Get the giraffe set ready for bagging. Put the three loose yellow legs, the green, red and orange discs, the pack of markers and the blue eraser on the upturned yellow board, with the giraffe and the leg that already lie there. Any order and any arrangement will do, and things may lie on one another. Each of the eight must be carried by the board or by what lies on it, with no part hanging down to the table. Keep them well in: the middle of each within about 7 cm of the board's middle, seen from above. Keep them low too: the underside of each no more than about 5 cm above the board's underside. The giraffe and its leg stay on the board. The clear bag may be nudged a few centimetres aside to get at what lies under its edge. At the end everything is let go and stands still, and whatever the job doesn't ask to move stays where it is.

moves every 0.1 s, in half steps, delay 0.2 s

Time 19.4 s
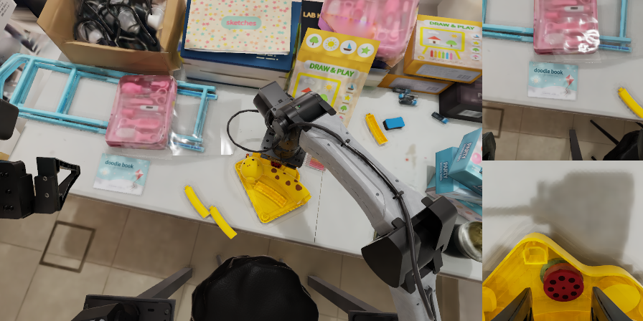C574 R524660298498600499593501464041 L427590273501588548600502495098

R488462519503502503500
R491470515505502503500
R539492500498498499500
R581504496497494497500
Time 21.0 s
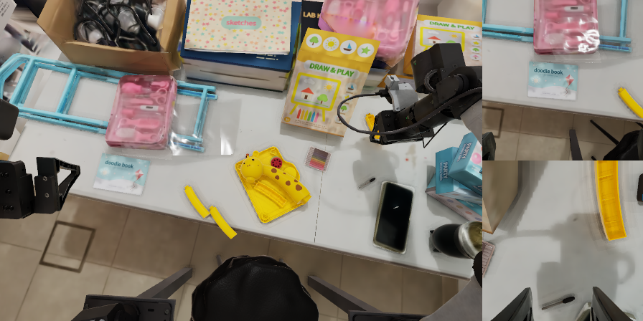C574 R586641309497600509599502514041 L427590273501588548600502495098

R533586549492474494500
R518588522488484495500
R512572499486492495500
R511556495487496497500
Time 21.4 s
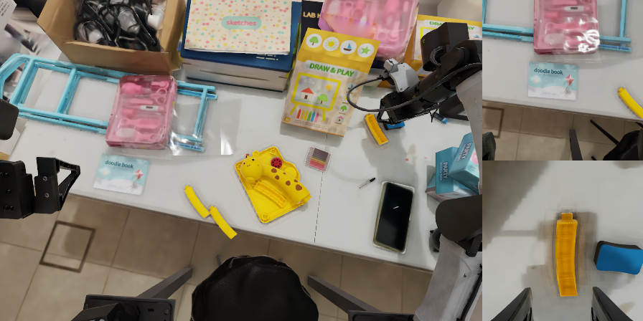C574 R593647323498599510595499532041 L427590273501588548600502495098

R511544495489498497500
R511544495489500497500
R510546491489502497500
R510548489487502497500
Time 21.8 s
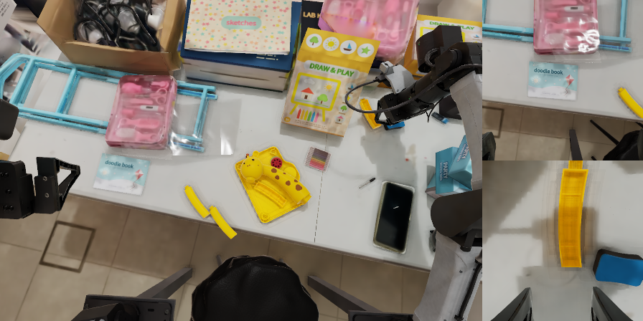C574 R594649324498599510594499535041 L427590273501588548600502495098

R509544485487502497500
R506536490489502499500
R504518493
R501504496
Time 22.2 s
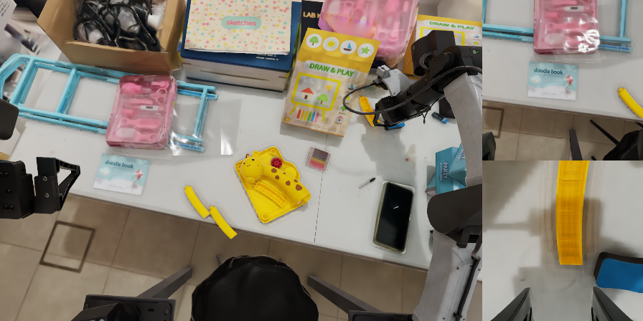C574 R594654323499600506594499535041 L427590273501588548600502495098

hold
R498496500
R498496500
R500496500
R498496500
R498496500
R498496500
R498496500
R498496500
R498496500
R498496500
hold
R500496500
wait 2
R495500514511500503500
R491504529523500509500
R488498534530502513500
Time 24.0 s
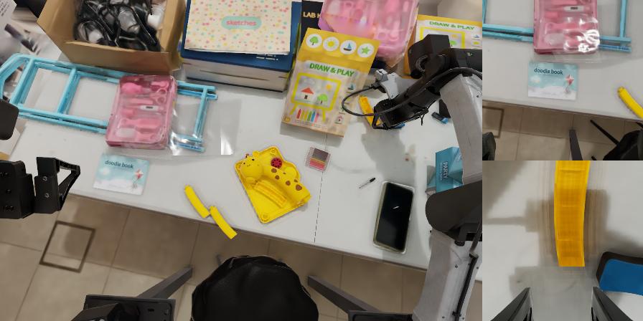C574 R595657323499600504594499534041 L427590273501588548600502495098

R485482531535502516500
R487478530538502519500
R486482526536502520500
R487502516530502519500
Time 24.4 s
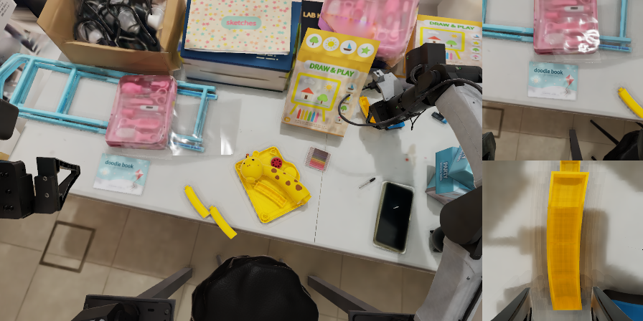C574 R594661329496598520594497534041 L427590273501588548600502495098

R487518507523502519500
R489520499514500515500
R491514498507500511500
R491508498502500508500
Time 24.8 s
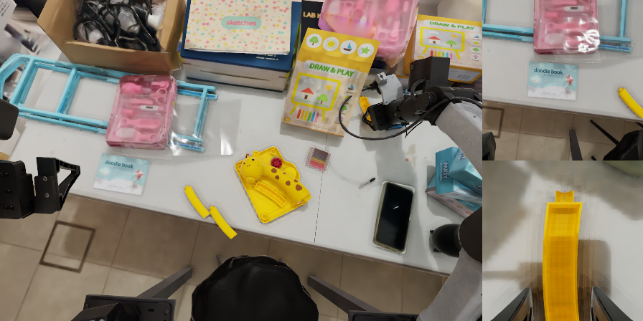C574 R593664332490593537595498532041 L427590273501588548600502495098

R491506498501500506500
R493506498
R493506498
R493506498
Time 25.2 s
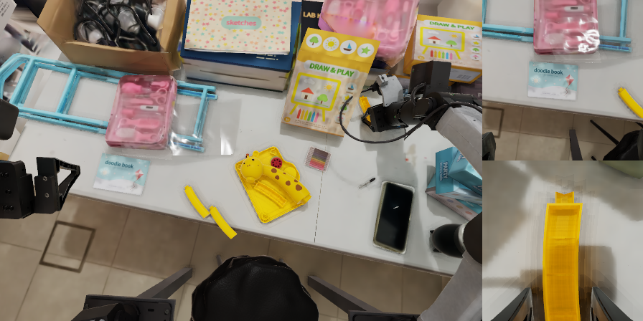C574 R593665332488591539595499531041 L427590273501588548600502495098

R493506498
R495506495
R495506495
R497506497
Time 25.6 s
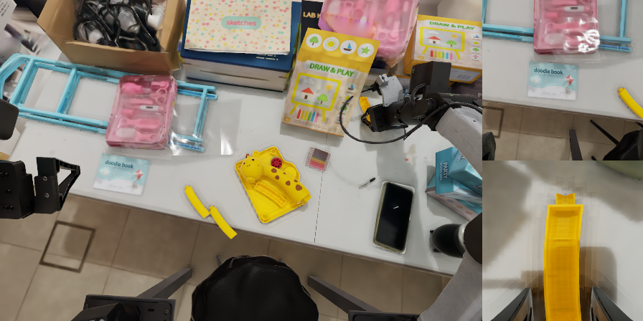C574 R593665332488591540595499531041 L427590273501588548600502495098

R497506497
R499506496
R499506496
R499506496498498500460
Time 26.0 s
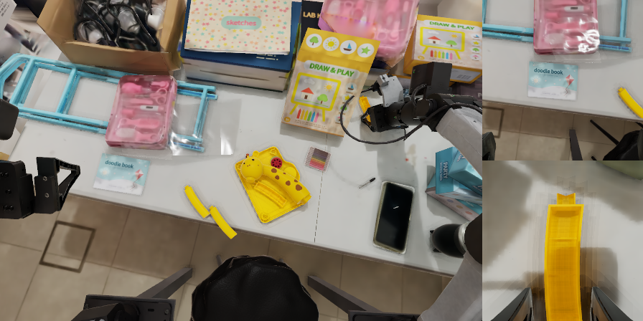C574 R593665332487591540595500531041 L427590273501588548600502495098

R501504498498500500460
R501504498498500499481
R500504498498498499481
R501504498498500499481
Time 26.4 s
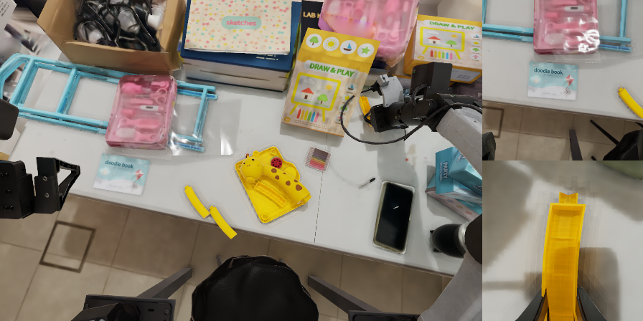C574 R593665332486591540595501531020 L427590273501588548600502495098

R502488501
R501474504
R502444508
R503414520
R502378524512498497490
R502352524518494497490
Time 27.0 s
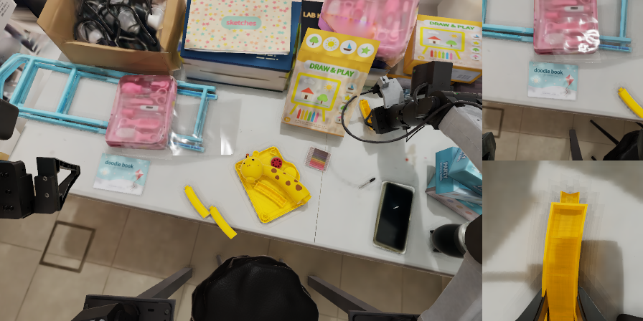C574 R592664328486593533595504531020 L427590273501588548600502495098

R495366472518488497490
R489374431522480497490
R470398392520474497490
R456430383518468497490
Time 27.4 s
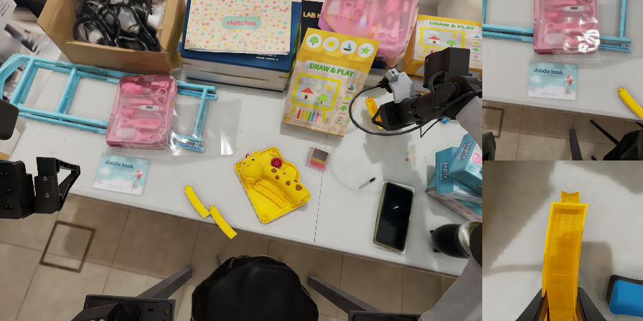C574 R592652323485595529594505533020 L427590273501588548600502495098

R429458390512464499490
R400468400510460499490
R377468422512458499490
R368464435513458501490
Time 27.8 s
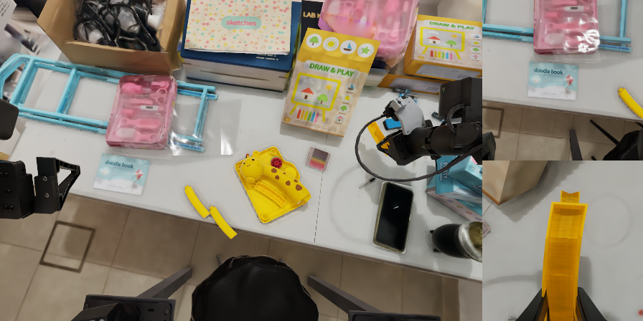C574 R584646301481594528589504546020 L427590273501588548600502495098

R364466444515460502490
R362470444513462503490
R362470444513466503490
R362470446512470505490
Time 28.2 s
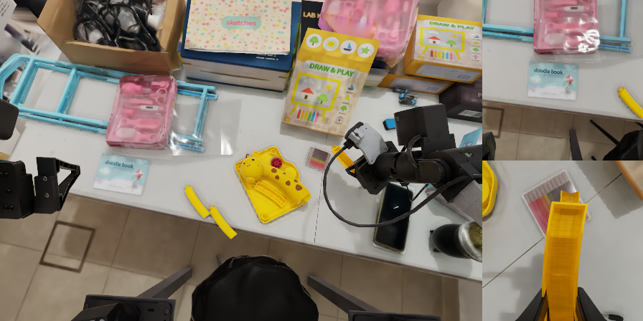C574 R562645286475594523574504567020 L427590273501588548600502495098

R364472446512476505490
R366476445512480505490
R376490449514484505490
R385502455512490505490
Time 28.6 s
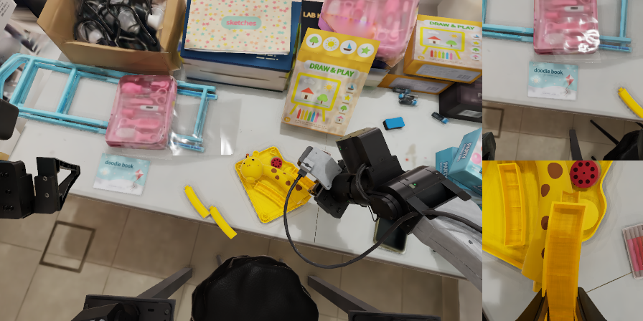C574 R538645274469594517558504581020 L427590273501588548600502495098

R427528473509498502490
R463552493506504500490
R493572506503508495490
R500574508503508495490
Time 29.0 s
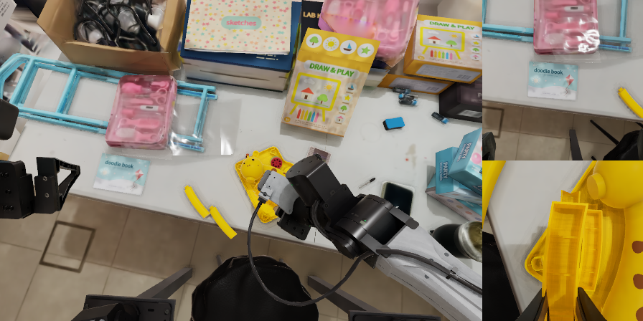C574 R520647266463591517549503587020 L427590273501588548600502495098

R499558511505504497490
R501548512506504499490
R499526513
R499510513
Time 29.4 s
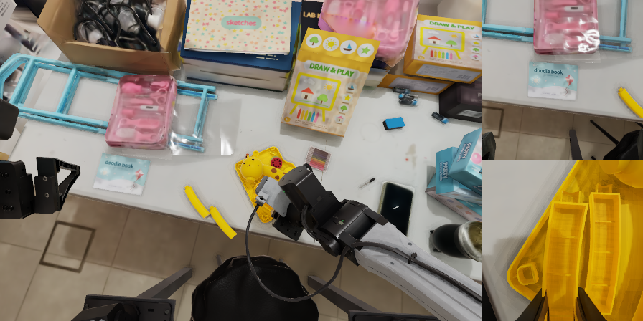C574 R520659265465592517551503586020 L427590273501588548600502495098

R496498516
R498498515
R499500513
R498500509
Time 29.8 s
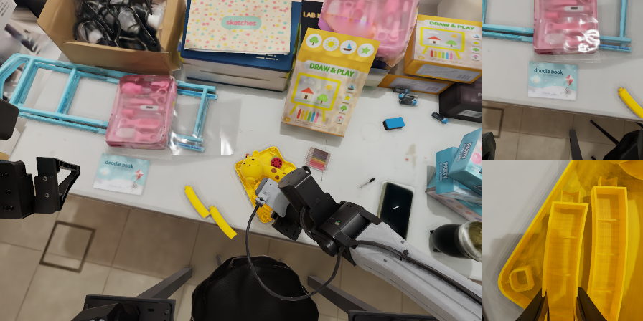C574 R521662266465592518551503586020 L427590273501588548600502495098

R498500507
R499500504
R499500504
R499500504
